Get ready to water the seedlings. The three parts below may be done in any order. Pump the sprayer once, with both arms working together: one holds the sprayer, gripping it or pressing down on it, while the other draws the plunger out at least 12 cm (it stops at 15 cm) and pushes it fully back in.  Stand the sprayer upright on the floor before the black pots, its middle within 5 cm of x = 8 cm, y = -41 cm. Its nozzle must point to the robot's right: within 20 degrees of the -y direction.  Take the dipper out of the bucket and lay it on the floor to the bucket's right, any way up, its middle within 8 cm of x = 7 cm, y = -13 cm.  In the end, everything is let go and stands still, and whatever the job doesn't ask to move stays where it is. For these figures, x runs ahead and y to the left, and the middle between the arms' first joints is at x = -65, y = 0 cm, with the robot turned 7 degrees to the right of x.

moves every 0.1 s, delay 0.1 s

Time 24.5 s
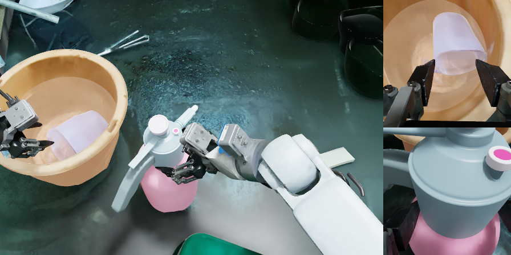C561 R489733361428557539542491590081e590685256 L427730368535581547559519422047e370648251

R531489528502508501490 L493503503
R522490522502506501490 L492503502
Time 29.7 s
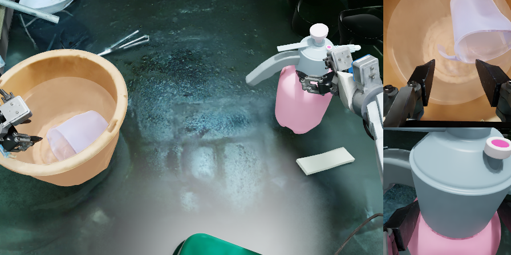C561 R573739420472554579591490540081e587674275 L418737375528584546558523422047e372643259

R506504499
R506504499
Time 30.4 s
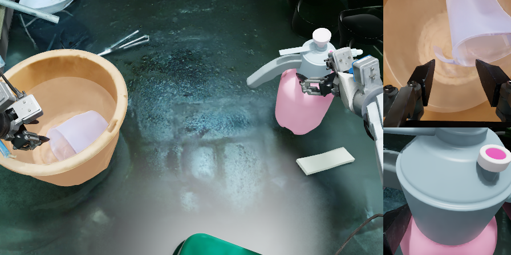C561 R574741419474556579592489538101e588675275 L423743378525588540555521419047e378646267

R500498501 L503526512499500501500
R499498501 L510527510
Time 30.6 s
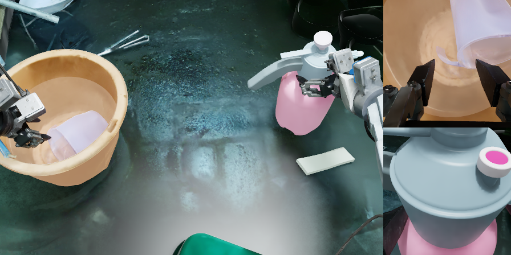C561 R575741419474556579592489538101e588675274 L423747381524588540555522420047e381648270

R499498501 L505523505
R503490491 L500513502499499500460
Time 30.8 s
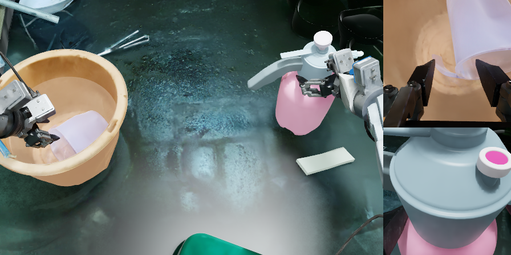C561 R575741419474556579592489538101e588675274 L424751382524589540555521419047e384650272

R507483480 L501506500499500500460
R509474476 L501502499500500500465
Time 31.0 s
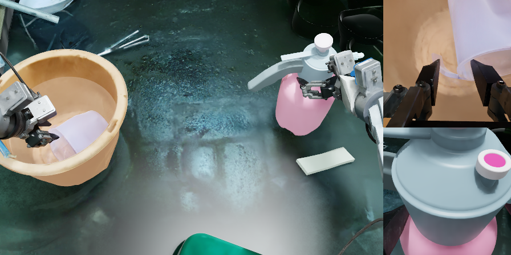C561 R577739415474556578592490538101e591676269 L424753382524589539556521419016e385650273

R507471476 L502501499500500500485
R501480487 L503500500
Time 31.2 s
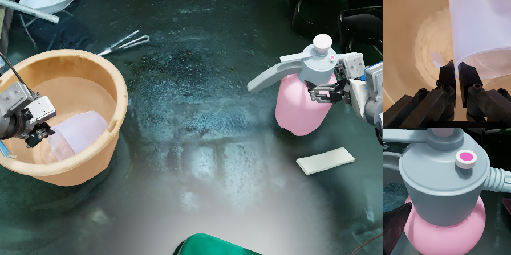C561 R579733410474556579592490538101e596677264 L423753382523589539556521420006e385650273

R502481486 L503501499
R503478480 L503500499
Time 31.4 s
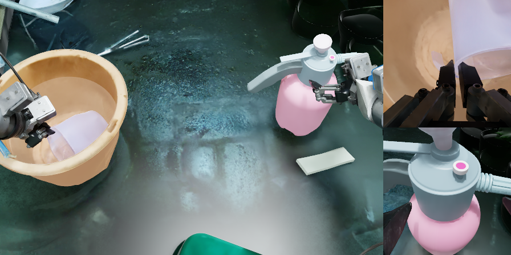C561 R578730408473556579592490538101e599677259 L424753382523589539556521420006e385650273

R507479483
R503478484
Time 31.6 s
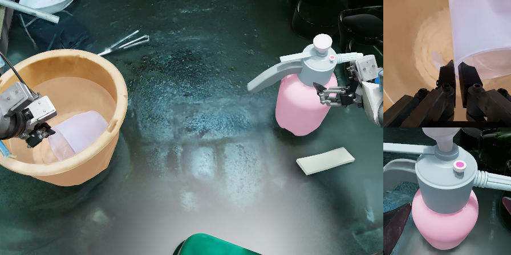C561 R581725404474555579592489538101e602677256 L424753382524589539555521419006e385650273

R504476479
R506479483
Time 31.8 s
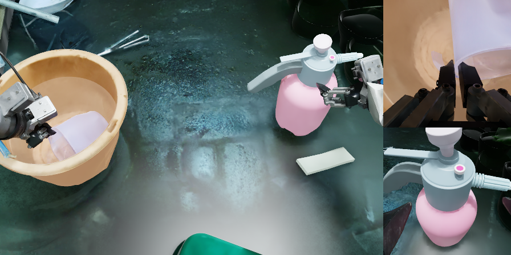C561 R582721400474556579592490538101e605676252 L424753382524589539555521419006e385650273

R501489493 L498489502
R498499497 L496479504
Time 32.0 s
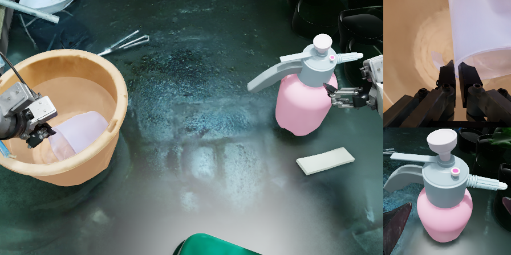C561 R582718398474555579592489538101e606676250 L424752382524589539556520419006e385650273

R499501499e506494500 L496468507
Re507493500 L496464508
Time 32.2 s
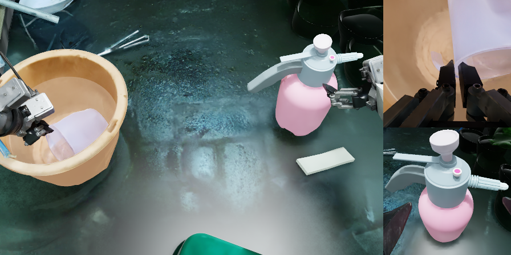C561 R582719398473555579592490538101e607675250 L423747382524589538556520419006e383647273

L498461506
L499460504
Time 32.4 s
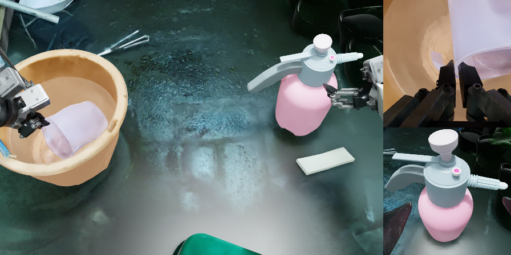C561 R583718398474555579592489538101e608674250 L422740383524589538556520419006e381644272

L500468504
L501468503
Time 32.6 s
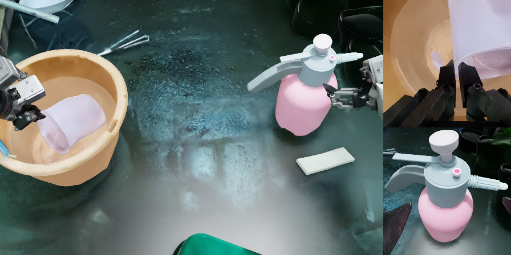C561 R582718398474555579592489538101e608674250 L422733384524589539556520419006e380642272

L501466501
Re507493500 L501463502
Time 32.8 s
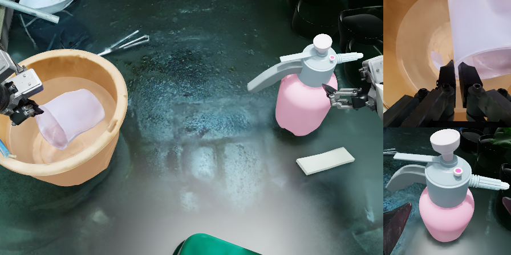C561 R582719398473556579592489538101e609674250 L422728383524589538556520419006e378639271

Re507492501 L501475503
L500481502e496486500
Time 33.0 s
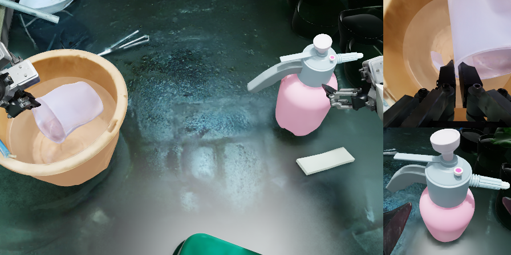C561 R582719398474556579592489538101e609673250 L423722383524589539556520419006e377637271

L500482500e496485500
L498481502
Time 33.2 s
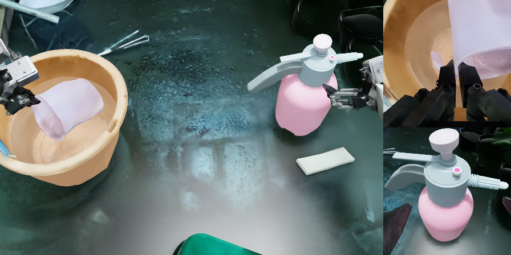C561 R582719398474556579592489538101e610673250 L423719383524589539556520419005e377635271

L499485501
L499488500
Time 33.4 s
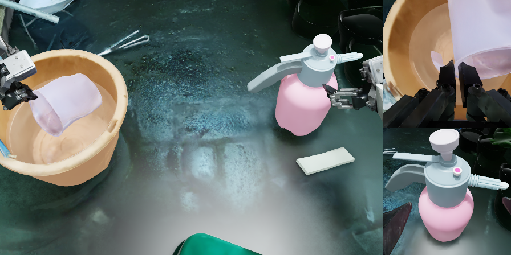C561 R582719398473555579592489538101e610673250 L423716383524589539556520419005e376633271

Re507493501 L499490501
Re507492501 L499491501
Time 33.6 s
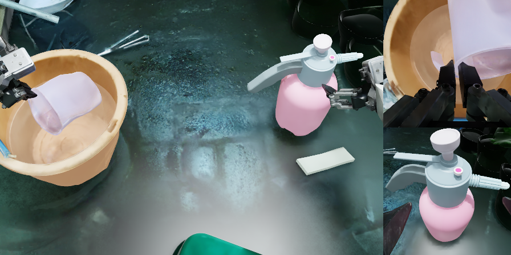C561 R582719398473555579592490538101e610672250 L423714383524589539556520419005e376632270

L499491501
L498490501e498488501
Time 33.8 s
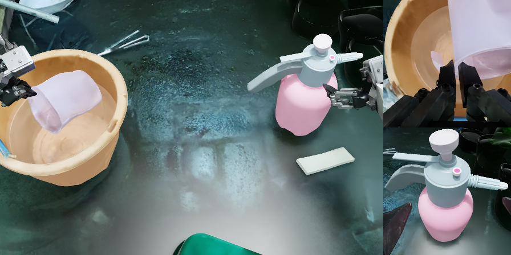C561 R582719398474555579592489538101e611671250 L423713383524589539556520419005e376631271

L498492501e498487501
L497495502
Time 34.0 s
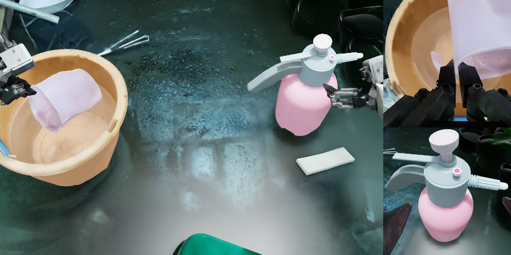C561 R582719398474555579592489538101e611671250 L423711383524589539556520419005e375630271

L498498501
L499498501
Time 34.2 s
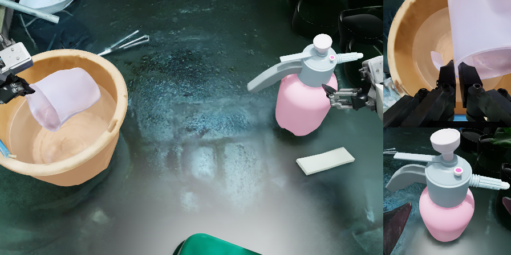C561 R582719398473556579592489538101e611671250 L423711383524589539556520419005e375629271

L499498502
L499498501
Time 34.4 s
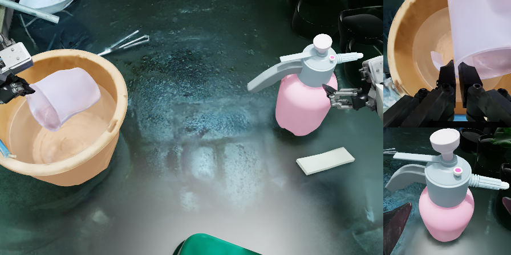C561 R582719398474555579592489538101e611671250 L423711383524589539556520419005e375629271

hold
hold
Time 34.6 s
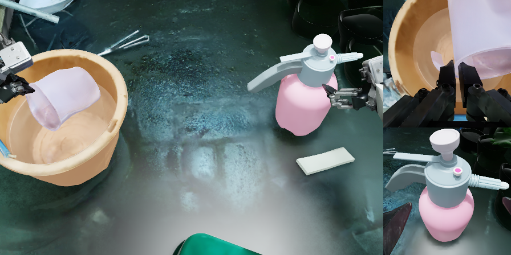C561 R582719398474555579592489538101e611671250 L423711383524589539555521419005e375629271

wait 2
L515500504503502501496
L529500508506504503496
L541502507506506503496
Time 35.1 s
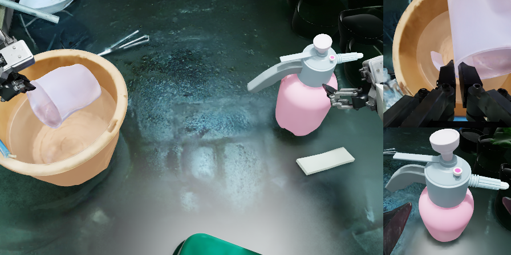C561 R582719398474555579592489538101e612671250 L427710385523587543553526419005e376629272

L528502503503504502496
L525501504503503502496
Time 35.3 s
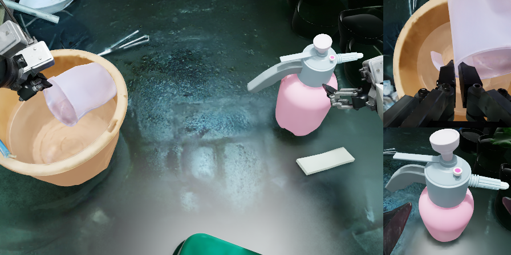C561 R582719398474555579592489538101e612671250 L434711386523587544550529418005e377630273

L529500508505504503496
L541501507506506502496e511500513
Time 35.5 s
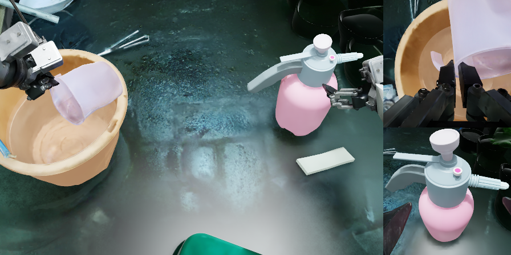C561 R582719398474555579592489538101e612671250 L439710388522585547548533419005e379631275

L527502503504504501496e507496509
L524502504504504503496
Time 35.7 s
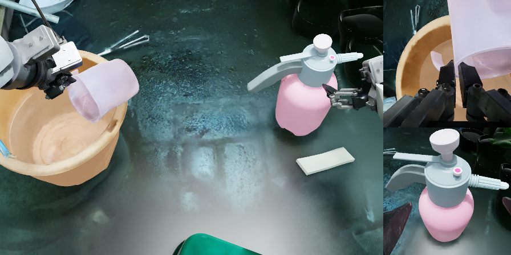C561 R582719398474555579592489538101e612671250 L446711389523584549545536418005e381631277

L529500508506504504496
L541501507506505503496
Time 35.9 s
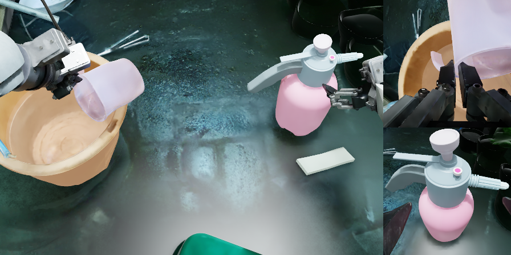C561 R582719398474555579592489538101e612671250 L451710391521582553542541419005e383631279

L525503503503503502496
L523507503504504502496
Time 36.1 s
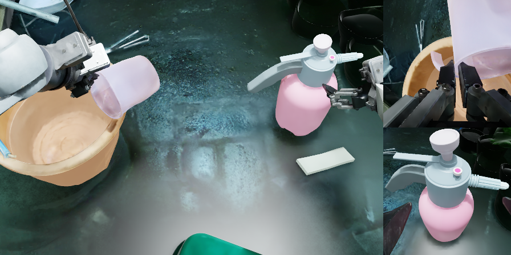C561 R582719398474555579592489538101e612671250 L457711392522581555539544419005e385632281

L527509507506504503496e513501512
L535513504505505503496e517501515
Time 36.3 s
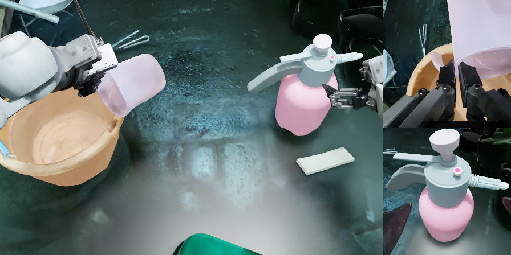C561 R582719398474555579592489538101e612671250 L462712394521579558536549421005e388632284

L531516505506506504496
L528519508507505504496
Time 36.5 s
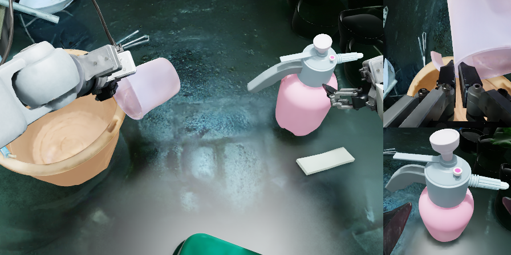C561 R582719398474555579592489538101e612671250 L468714395522576561532554422005e391634286

L523523504505504504496
L521527502505505503496
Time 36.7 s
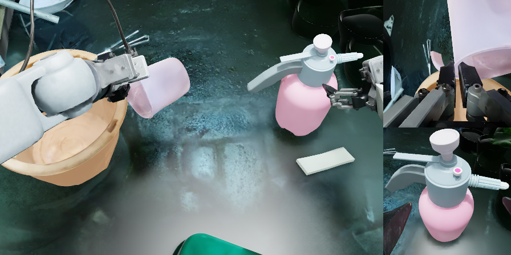C561 R582719398474555579592489538101e612671250 L474718396522574563527557423005e394636288

L518529504506505503496
L517534502505504504496e518513508
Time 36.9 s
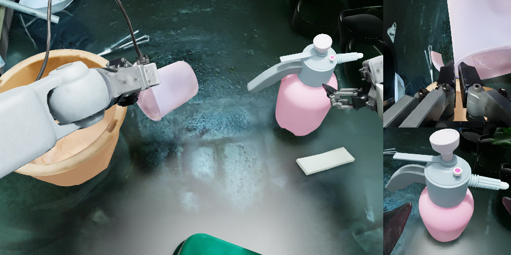C561 R582719398474555579592489538101e612671250 L477723398523571566524562425005e398639290

L516535502505504504496e519513507
L513536502505504503496
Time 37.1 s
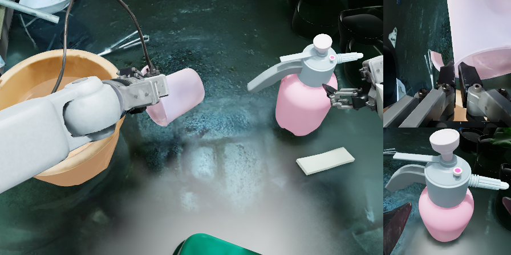C561 R582719398474555579592489538101e612671250 L482729398523569569520566427005e401642291

L511539501504503503496
L506527500502502503496
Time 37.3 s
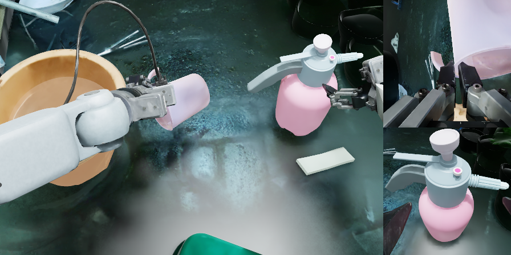C561 R582719398474555579592489538101e612671250 L484736399524567571517569429005e405645292

L508526501503503503496
L509529505506503503496
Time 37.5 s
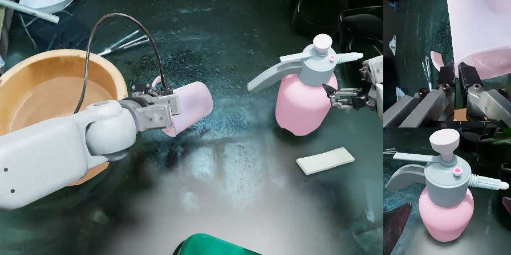C561 R582719398474555579592489538101e612671250 L485739400524565572514571431005e408648292

L513540500505504503496
L506529499502502502496
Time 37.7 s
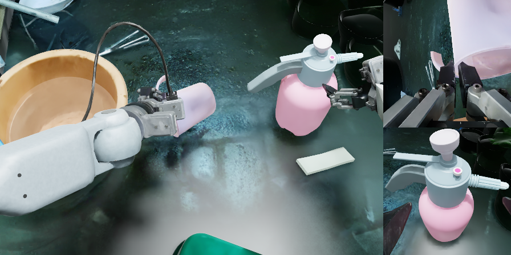C561 R582719398474555579592489538101e612671250 L489747400525563574510574434005e411651292

L504527502503502503496
L509529505505503503496
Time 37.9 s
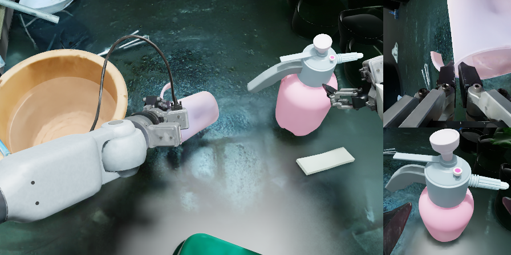C561 R582719398474555579592489538101e612671250 L490750401525561575509576436005e416655292

L513540500505504504496
L504528500503502503496
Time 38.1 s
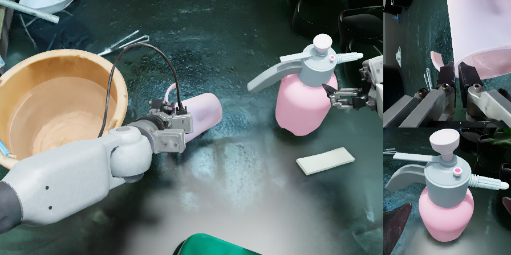C561 R582719398474555579592489538101e612671250 L494757401527559576505578438005e420658292

L498528500
L499532503502500501496
